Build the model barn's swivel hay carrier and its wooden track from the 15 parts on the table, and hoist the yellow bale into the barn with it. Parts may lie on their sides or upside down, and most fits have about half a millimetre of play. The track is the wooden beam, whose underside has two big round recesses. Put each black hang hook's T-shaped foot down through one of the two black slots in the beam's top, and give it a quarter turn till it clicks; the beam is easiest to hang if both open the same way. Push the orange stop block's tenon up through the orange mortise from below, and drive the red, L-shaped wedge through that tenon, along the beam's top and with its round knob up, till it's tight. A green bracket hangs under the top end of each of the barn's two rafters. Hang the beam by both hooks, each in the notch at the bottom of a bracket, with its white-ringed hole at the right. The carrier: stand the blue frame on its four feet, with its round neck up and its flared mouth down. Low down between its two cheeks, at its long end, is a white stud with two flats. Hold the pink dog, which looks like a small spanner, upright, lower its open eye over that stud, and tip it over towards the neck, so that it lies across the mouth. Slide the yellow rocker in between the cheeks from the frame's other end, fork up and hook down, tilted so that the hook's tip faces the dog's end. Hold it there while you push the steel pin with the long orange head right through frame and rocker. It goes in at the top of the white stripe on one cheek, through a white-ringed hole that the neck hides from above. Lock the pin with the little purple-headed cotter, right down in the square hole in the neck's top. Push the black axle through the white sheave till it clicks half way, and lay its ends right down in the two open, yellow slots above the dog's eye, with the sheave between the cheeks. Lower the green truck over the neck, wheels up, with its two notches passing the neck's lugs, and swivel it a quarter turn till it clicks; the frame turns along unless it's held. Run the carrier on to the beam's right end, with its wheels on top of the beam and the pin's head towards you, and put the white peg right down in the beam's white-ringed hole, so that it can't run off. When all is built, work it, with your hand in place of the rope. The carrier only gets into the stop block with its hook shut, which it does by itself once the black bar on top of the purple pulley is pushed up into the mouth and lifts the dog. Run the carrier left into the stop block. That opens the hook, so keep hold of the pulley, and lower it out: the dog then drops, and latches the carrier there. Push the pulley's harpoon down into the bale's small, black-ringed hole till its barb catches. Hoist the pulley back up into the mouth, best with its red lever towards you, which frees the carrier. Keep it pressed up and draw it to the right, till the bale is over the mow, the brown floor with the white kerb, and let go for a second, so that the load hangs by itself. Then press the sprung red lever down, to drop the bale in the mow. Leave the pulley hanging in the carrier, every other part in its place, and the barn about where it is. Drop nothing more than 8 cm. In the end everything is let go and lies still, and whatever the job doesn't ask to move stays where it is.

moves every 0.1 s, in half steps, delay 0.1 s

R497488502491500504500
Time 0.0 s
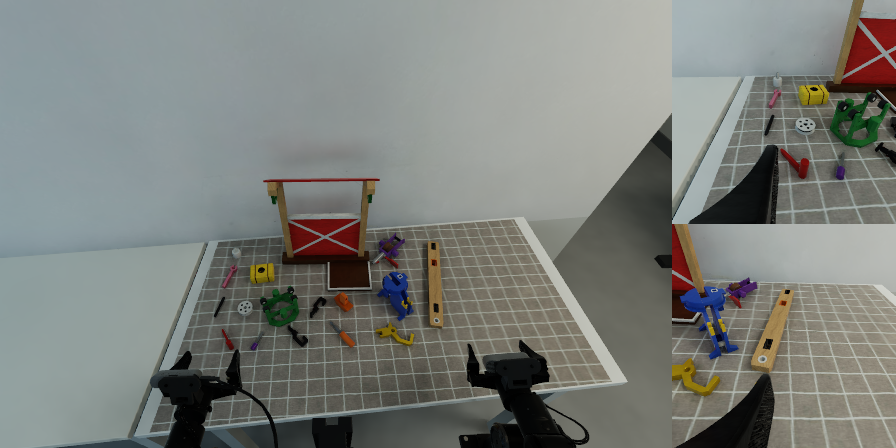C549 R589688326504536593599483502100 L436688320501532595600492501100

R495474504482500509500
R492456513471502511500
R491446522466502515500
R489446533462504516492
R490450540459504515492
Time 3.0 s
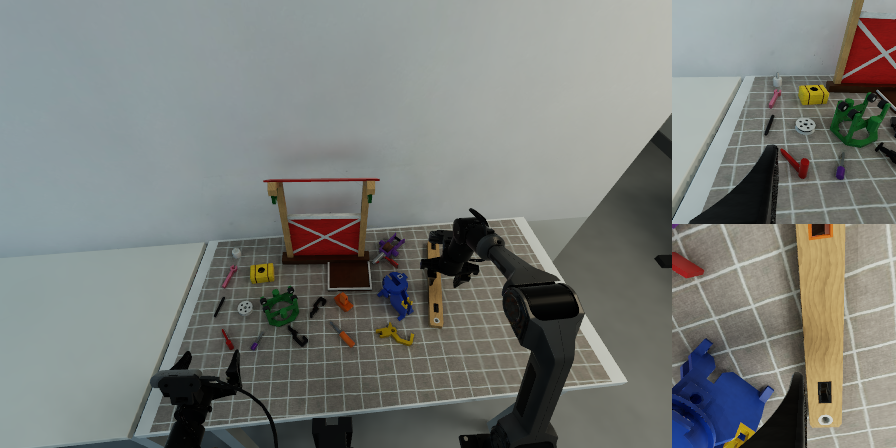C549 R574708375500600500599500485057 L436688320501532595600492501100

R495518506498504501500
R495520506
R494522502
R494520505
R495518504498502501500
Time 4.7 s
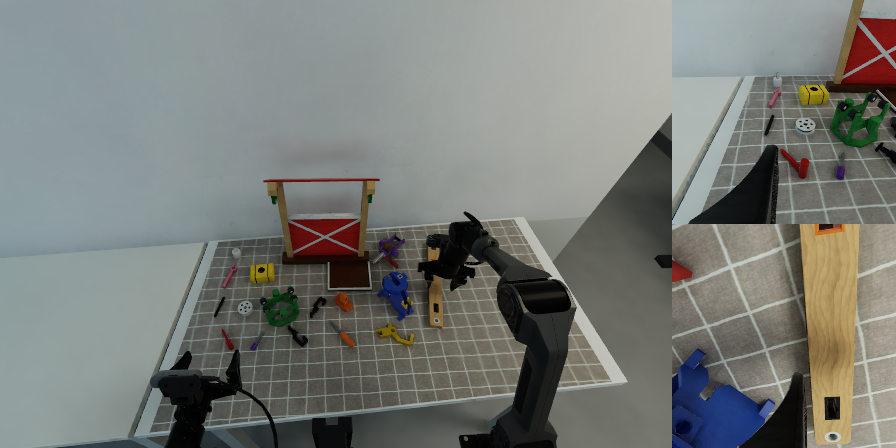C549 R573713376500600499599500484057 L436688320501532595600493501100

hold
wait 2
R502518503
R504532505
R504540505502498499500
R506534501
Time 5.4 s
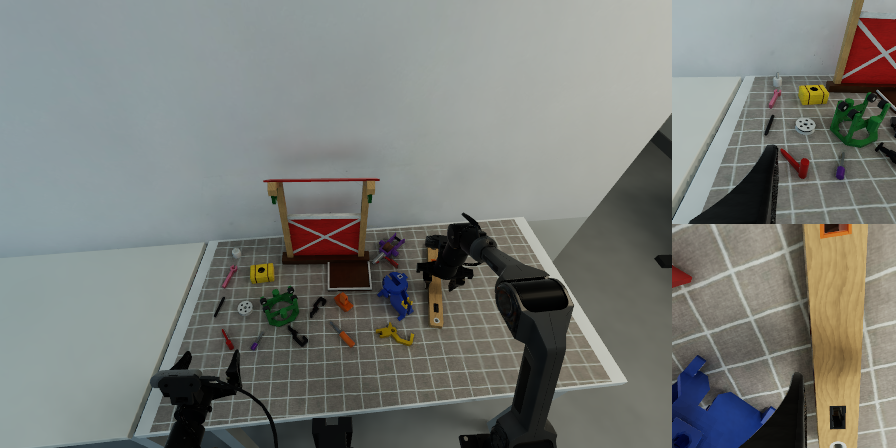C549 R573716377499600499599501484057 L436688320501532595600493501100

R506528498
R506524498
R508524497
R508522497
R508520497
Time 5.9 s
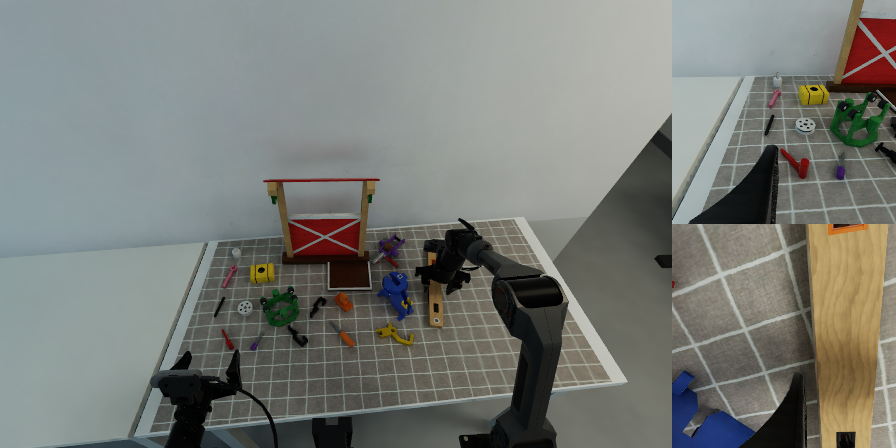C549 R573721378499600500599501483057 L436688320501532595600493501100

R506520495
R506520495
R506514495
R505508494
R505504494499496498460
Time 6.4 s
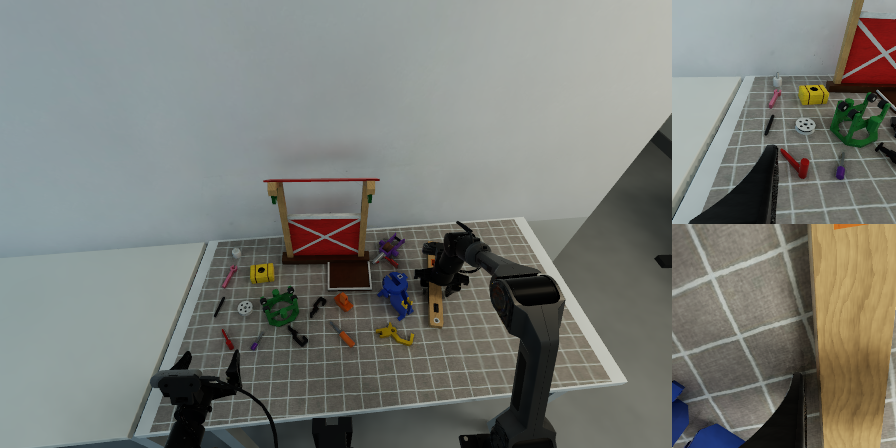C549 R573724378499600500599501483057 L436688320501532595600493501100

R505504494499498498460
R506504495499498498460
R506504495499498498466
R506504495499498498466
R506502495499498498466
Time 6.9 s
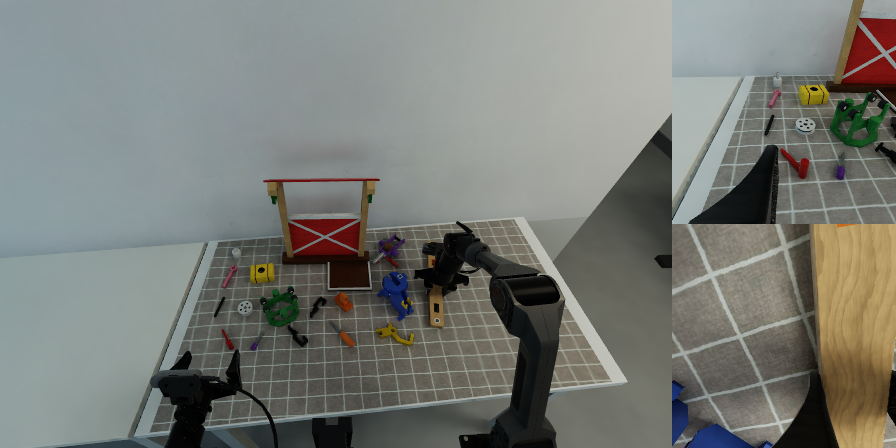C549 R573724378499600500599501484036 L436688320501532595600493501100

R506504495
R506504495
R506502495
R505504496
R504504495
R504502495
R504502495
R506504495
R506504495
R505502496
R505502496
R504502495
R504504495
R506504495
R506502495
R506502495
R504504495
R504502495
R504504495
R506504495
R506504495
R505502496
R504502495
R504504495
R505504496
R505474496
R504444499502498499490
R514420492500494497490
R526400491502490496490
R551396472501468494490
R579404452498450491490
R590424436497432490490
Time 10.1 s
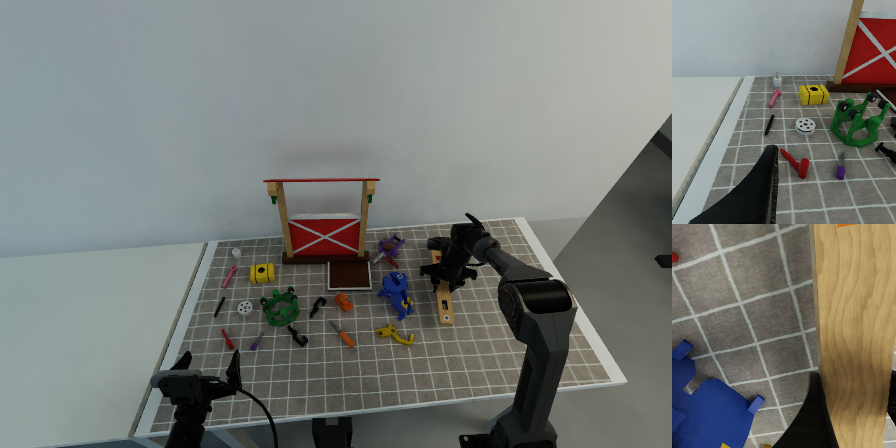C549 R576713374500600497600499493036 L436688320501532595600493501100

R590442424494426489490
R580460423494422492490
R572470429495420496490
R560480433497420500490
R552486436500420503490
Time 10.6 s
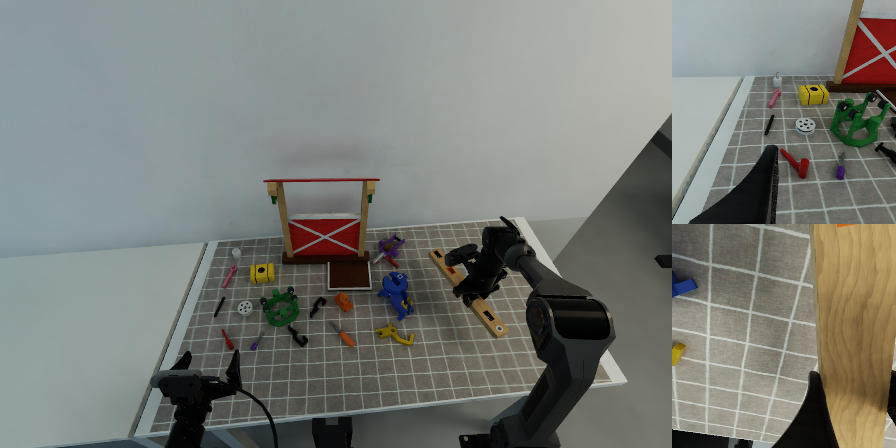C549 R592705360505600493591499541036 L436688320501532595600493501100

R543496441501420504490
R540504446504422505490
R534514455508424507490
R528520460509426508490
R517530470510432507490
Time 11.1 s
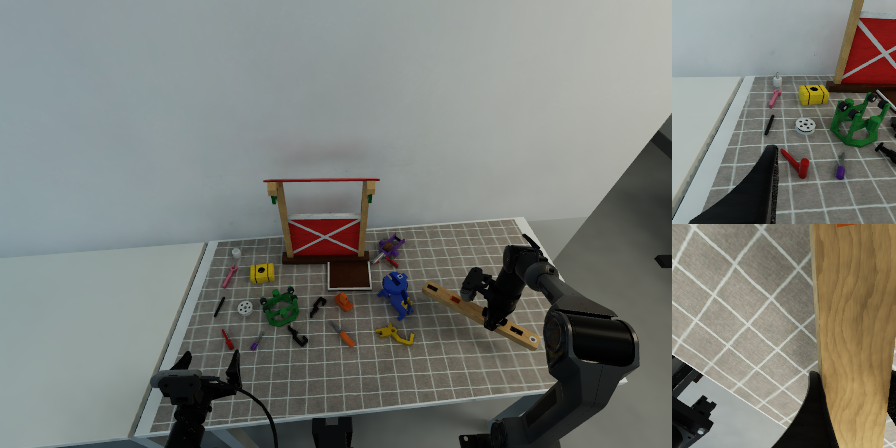C549 R601708347503600492557504582036 L436688320501532595600493501100

R511538477510440507490
R506546488510456507490
R504550495509468506490
R501532502507484502490
R501516502504492502490
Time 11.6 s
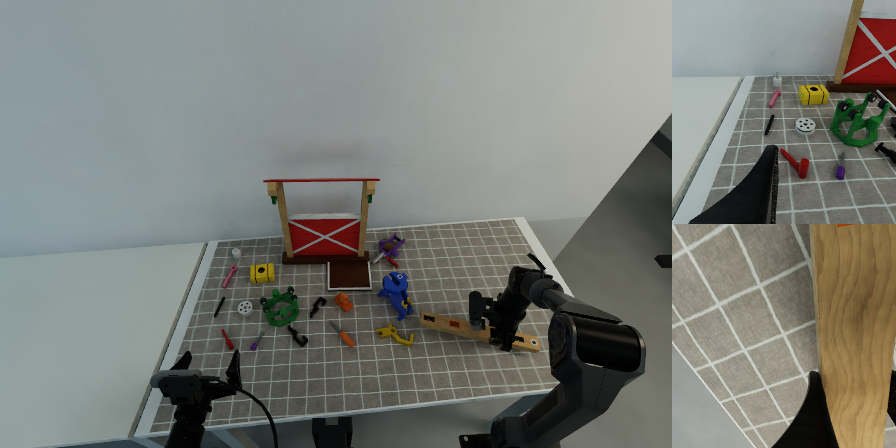C549 R602717344500600498526502597036 L436688320501532595600493501100

hold
hold
hold
hold
hold
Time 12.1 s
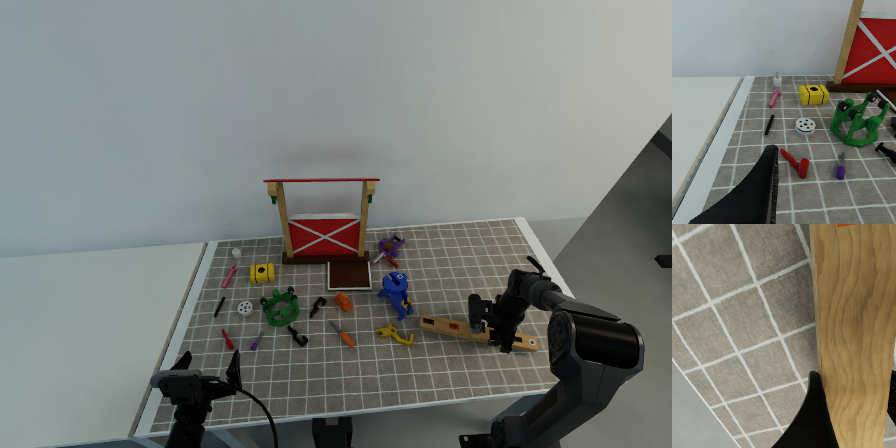C549 R602719344499600499523501597036 L436688320501532595600493501100

hold
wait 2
R500504500
R500510500500500497490
R500514500
R500518503
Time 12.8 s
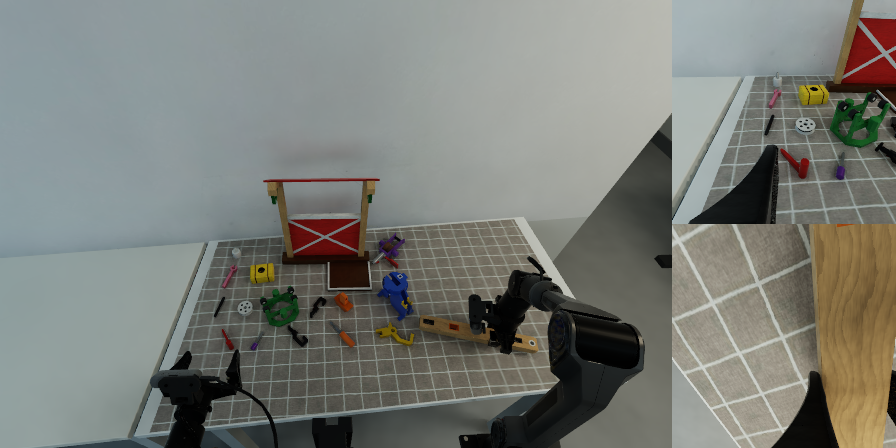C549 R602719344499600499523501597036 L436688320501532595600493501100

R501520502501500494490
R500522503
R501522502
R502518503
R502518503
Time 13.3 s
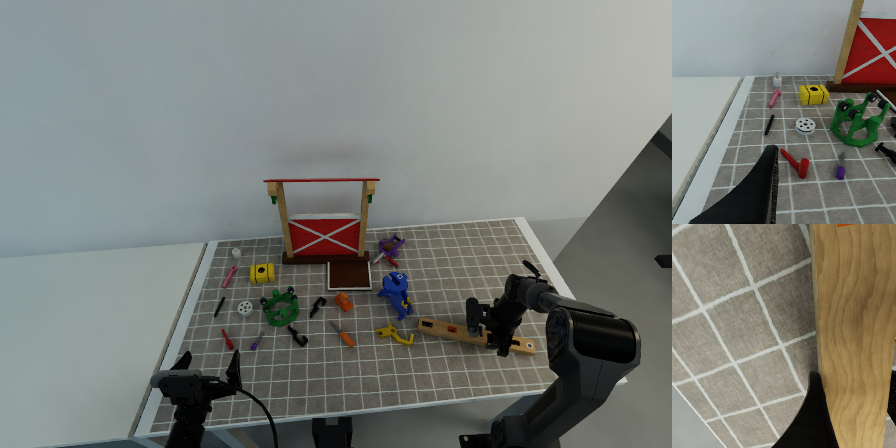C549 R602723344500600500524500597036 L436688320501532595600493501100

R502518503
R501516502
R501510502
R500510500
R500510500
R500510500
R500510500
R500510500
R500500500500500500490
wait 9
R500502500
R500502500500500500514
R500502500500500500514
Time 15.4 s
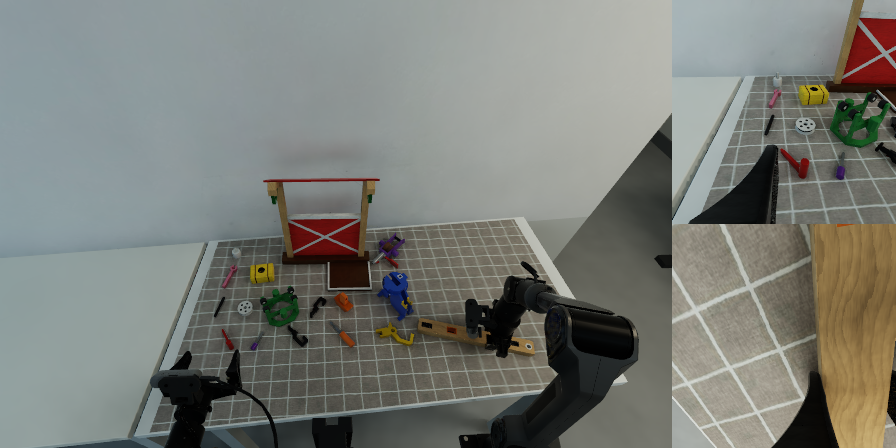C549 R602724344500600500524500597036 L436688320501532595600493501100

R500502500500500500512
hold
R499502496
R499502496
R500482497
R499462498
R499450498
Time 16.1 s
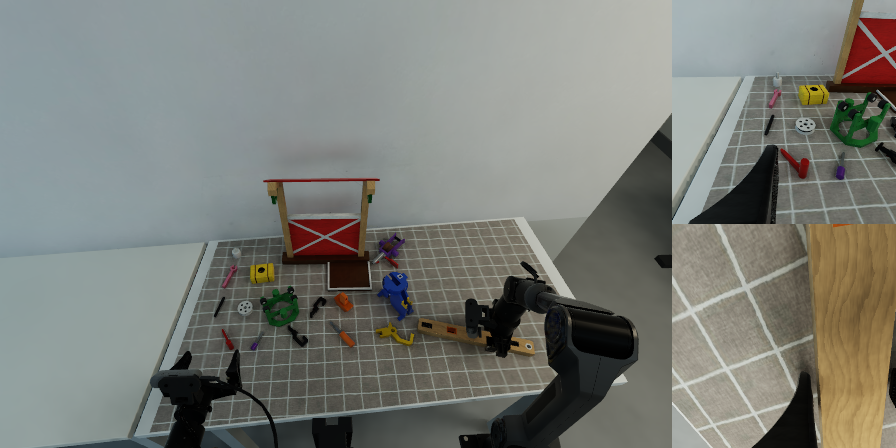C549 R602724344500600500524500597048 L436688320501532595600493501100

R501442502
R501458502
R501474502
R502486503
R501488504
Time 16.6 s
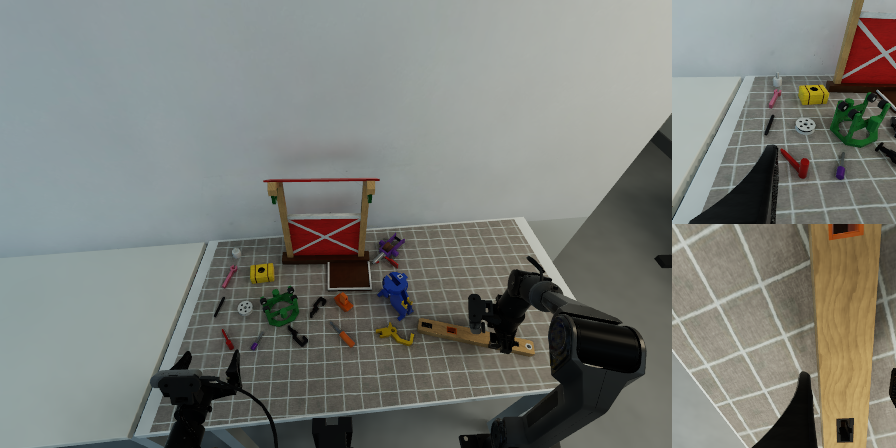C549 R602718343500600499524501597048 L436688320501532595600493501100

R501488504
R501488504
R501488504
R501488504
R501488504
R501490504
R501494502
hold
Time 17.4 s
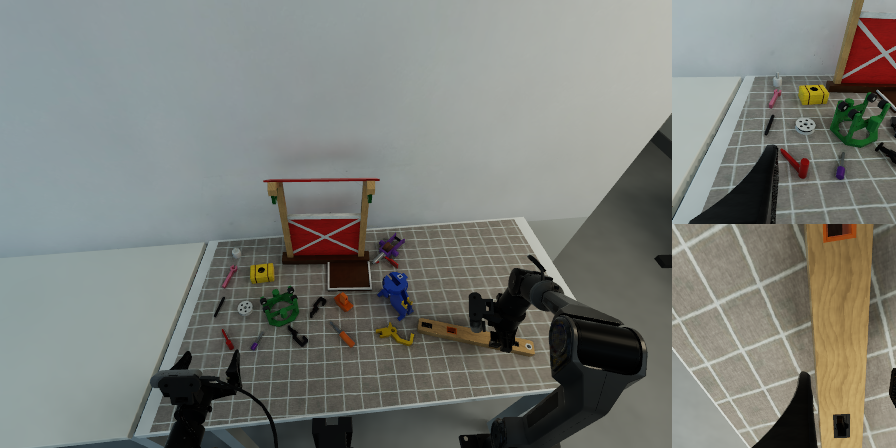C549 R602717344500600500524500597048 L436688320501532595600493501100

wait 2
L508494501491508514500
L515488504482518526500
L525480507474530542500
L530474510467536549500
L531476515464542556491
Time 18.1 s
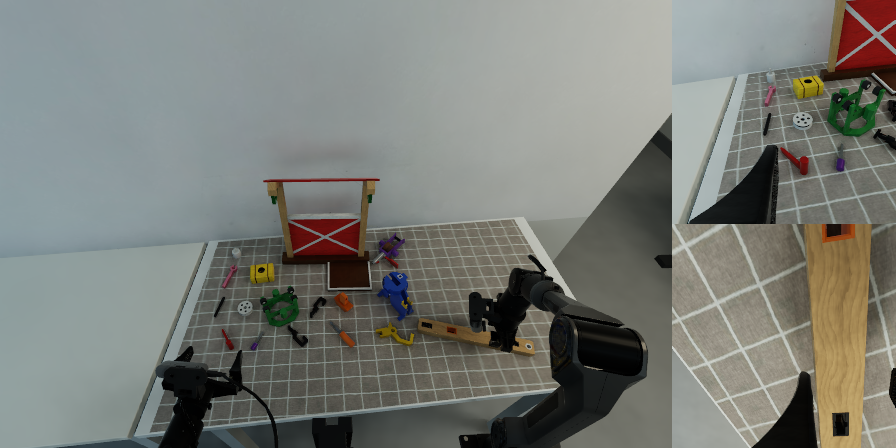C549 R602716344500600500524500597048 L439686320505541591599507491100

L532478516464544556491
L533484521466548555487
L532488523466550555491
L535492527468552554488
L539494529468554551492
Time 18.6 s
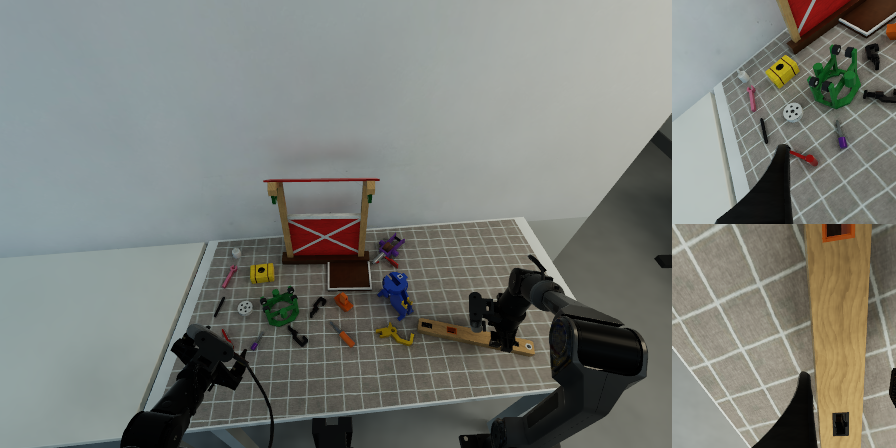C549 R602716344500600500524500597048 L445682324510564576582538457082

L540498530468556548489
L538502531468556548492
L538510534470558547489
L541514535470560547492
L541522535470562544488
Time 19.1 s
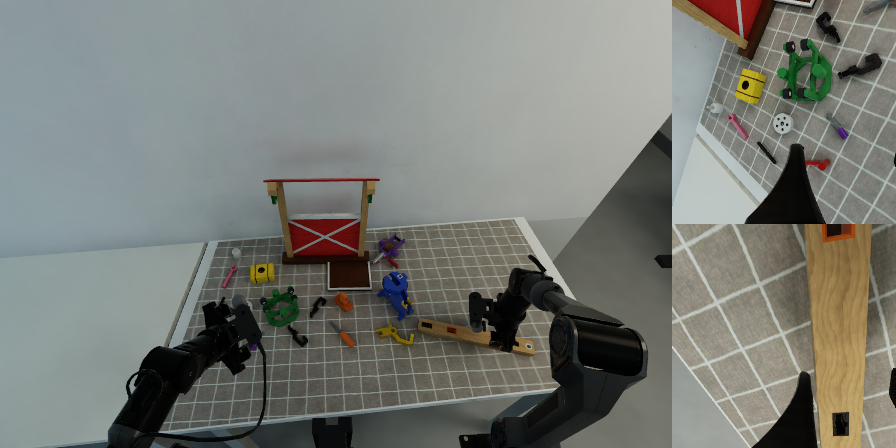C549 R602716344500600500524500597048 L452682330511582556543547423064

L543526535470562544492
L545534534469564543488
L545538534471564541492
L544548532470564540487
L545554531469564538491
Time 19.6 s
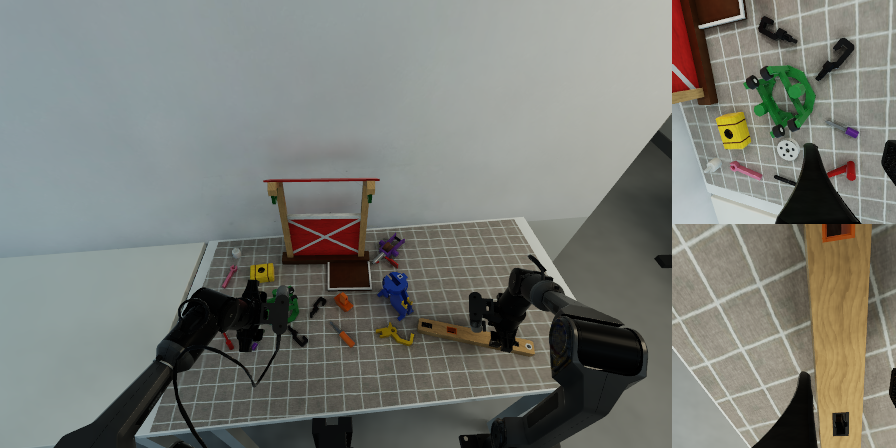C549 R602716344500600500524500597048 L460688338504594534493534406046

L546566528467564537487
L546574526469564535491
L540582520471560531500
L536586518475554526500
L523582511480540520500
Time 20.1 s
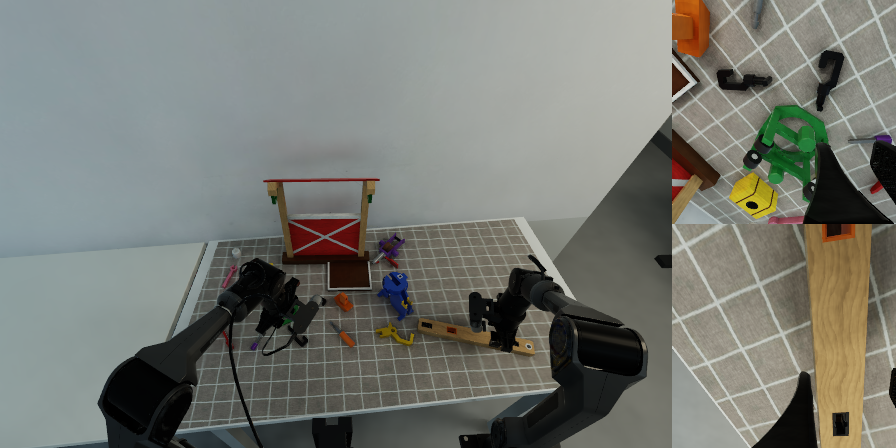C549 R602716344500600500524500597048 L469702345493598516448510415031

L514578502483528515500
L507550500490514507500
L504526502495508504500
L502510499
L500506497
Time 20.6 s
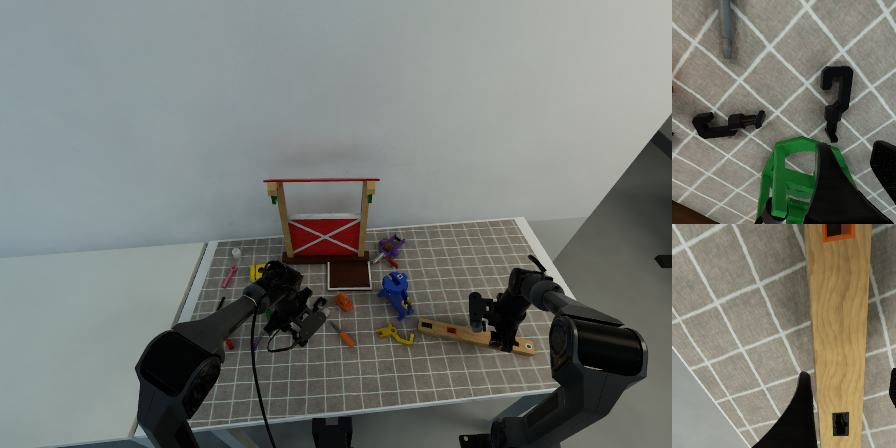C549 R602716344500600500524500597048 L471713346488599509436499423031

L500506497
L500506497
L500506497
L500506497
L500504497
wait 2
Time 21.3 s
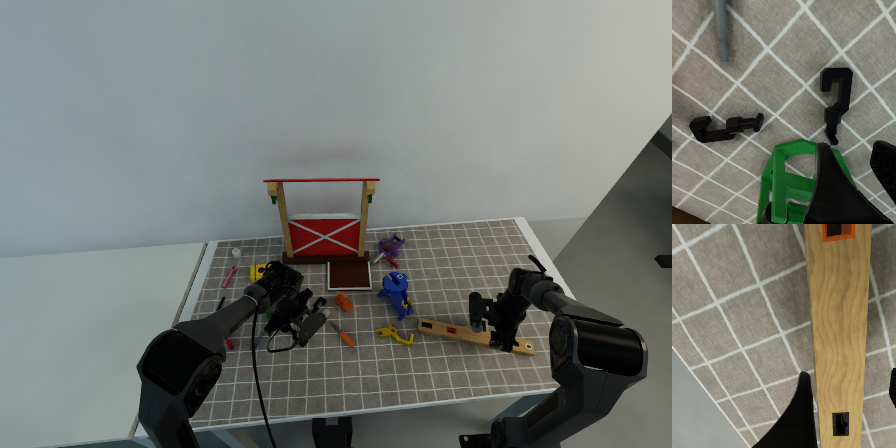C549 R602716344500600500524500597048 L470714346487599509435499424031

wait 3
L498518501
L494532502500498500500
L491540502
L490536500
L490532497
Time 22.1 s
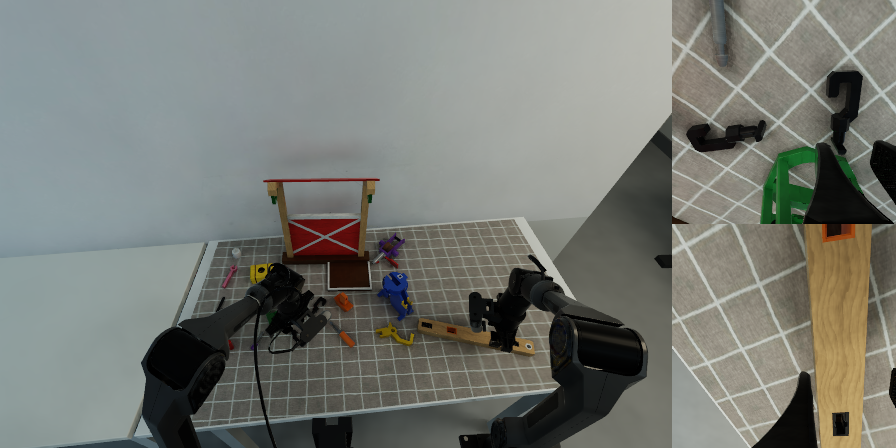C549 R602716344500600500524500597048 L471717346488599509435499424031

L490528497
L490526497
L490524497
L490524497
L490524497
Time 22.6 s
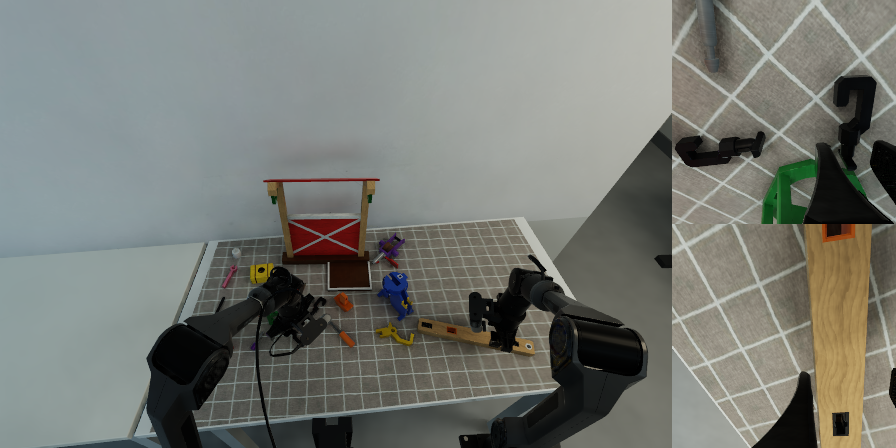C549 R602716344500600500524500597048 L471721346488599509434499425031

L490522497
L489516496
L491512494
L491508494500496500470
L491508494500496500470
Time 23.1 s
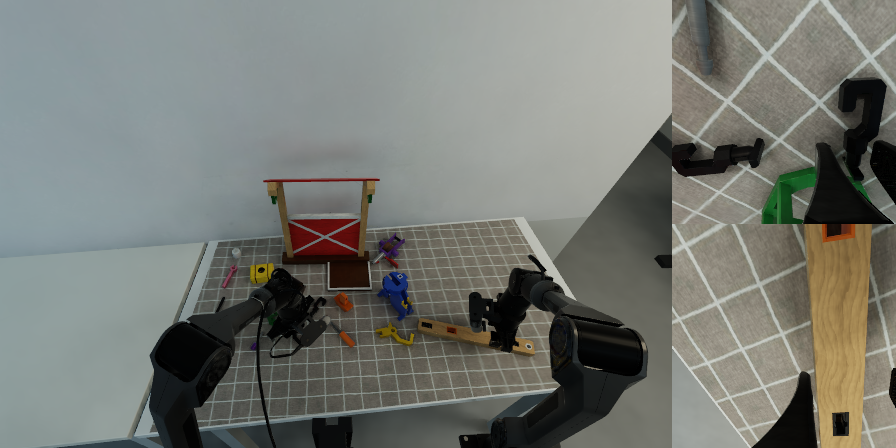C549 R602716344500600500524500597048 L471724347488599509434499425024

L491508494498496501484
L491506494498496501489
L491506494498496501489
L491506494498496501489
L491506494
L491506494
L492506496
L492506496
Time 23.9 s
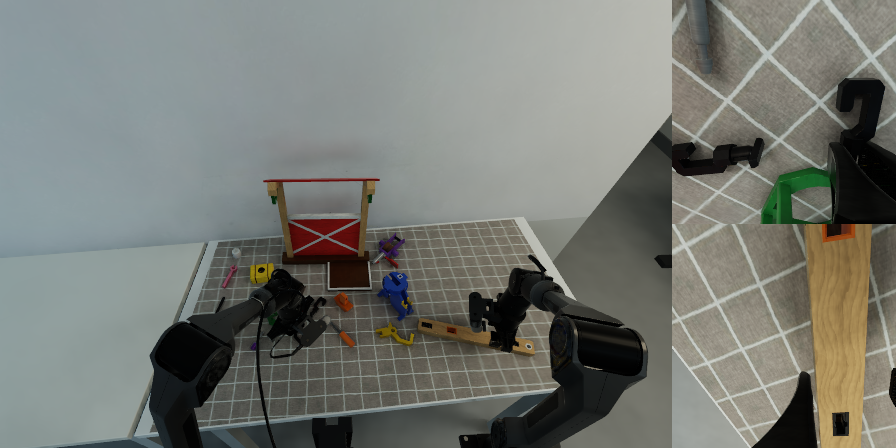C549 R602716344500600500524500597048 L471724347488599509435499424013

L494506495
L494506495
L494506495
L494506495
R470480507506514501500 L496478495
R443458514511530504500 L498450494499500498490
R406432517518550511500 L512418486500496490490
R385416515523560518500 L530392483500490480490
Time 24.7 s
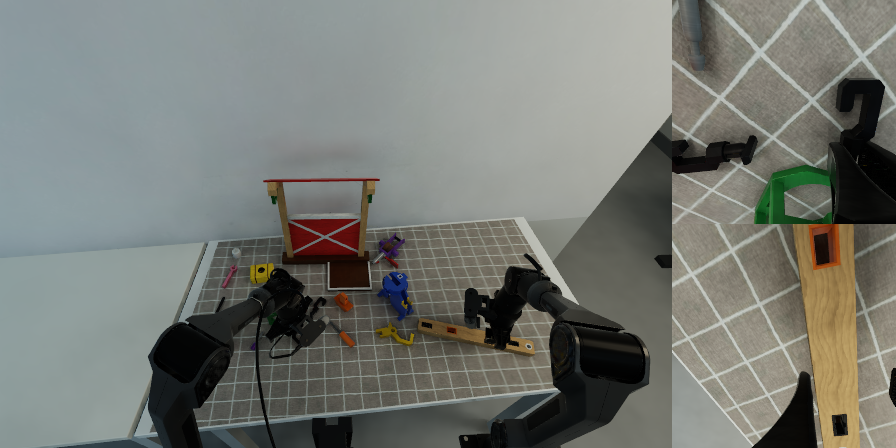C549 R597712345500600504532496595048 L470722346487599508436498423013

R370406509525568527493 L571384468499480458490
R367402501522568533493 L600388451494474442490
R367400489518566541493 L621392445493470430490
R367398479514564547500 L632396447491468424490
R371396466509560553494 L626398452491466424490
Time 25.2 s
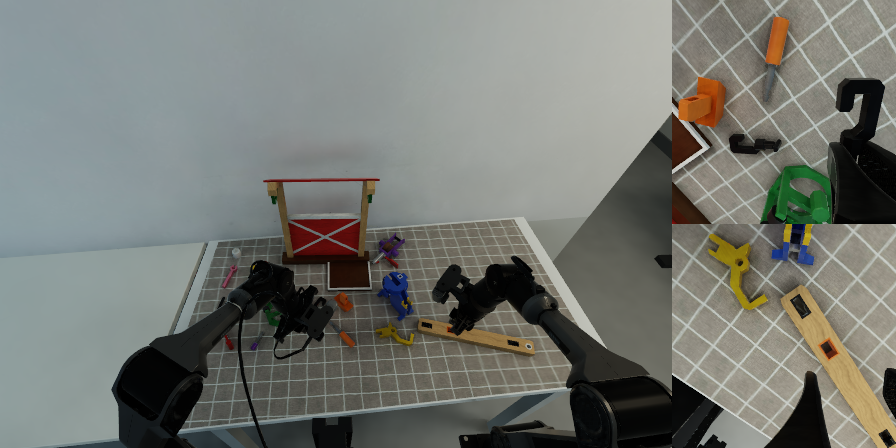C549 R572693345489597523570491571040 L484703338515599506451513414013

R372394458506558558495 L621400458490464426490
R376394450500554564493 L609396469491462427490
R381392443495550568500 L601394475489460428490
R389396440489544570493 L583400484489462434490
R395398438485540571495 L570404491490464440490
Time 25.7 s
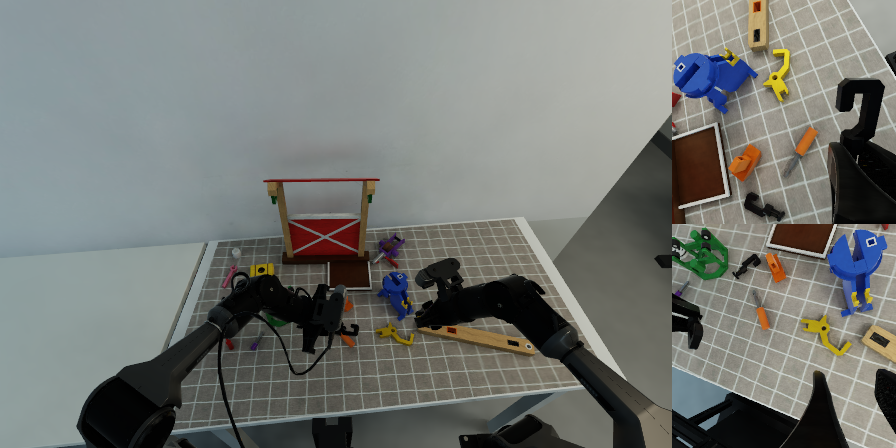C549 R548673335464587533589521541029 L505687331556582508484520403013

R404414447483532565500 L552416496492470452490
R412428455481526559500 L540426498494474458490
R422460478484518546500 L526446498497484472490
R428482493489514536500 L516460498500492483490
R451496504494508522500 L512470499503498490490
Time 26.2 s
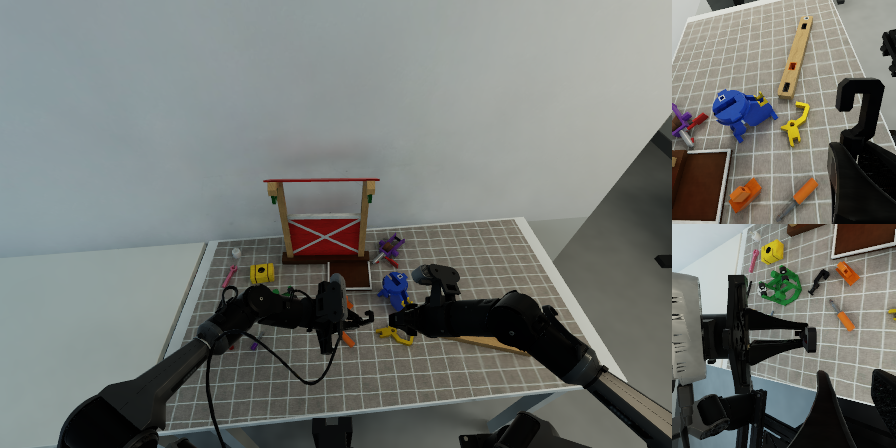C549 R530660324441573534581556520026 L513676330573566515507515401013

R472504506496506511500 L510474497504500492490
R485506506 L509474498504500492490
R489506506 L509474498504500492490
R492506506 L509474498504500495490
R492506506 L508474497504500495490
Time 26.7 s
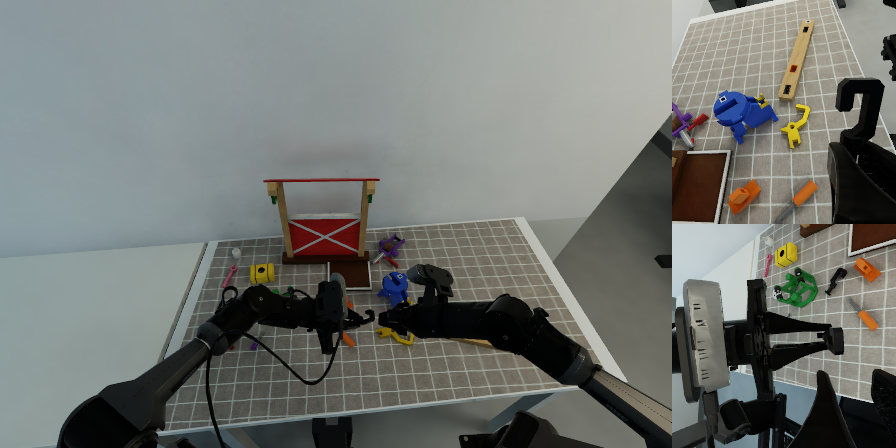C549 R525659324437570534577561516026 L514676330574566516508514401013

R492506506 L508474497505500494490
R493506508 L509474498505502494490
R493506508 L509474498505502494490
R493506508 L509474498505502494490
R493506508 L509474498505500494490
R493506508 L509474498505500494490
R493506508 L509474498505502494490
R493506508 L508474497505502494490
R493506508 L508474497505502494490
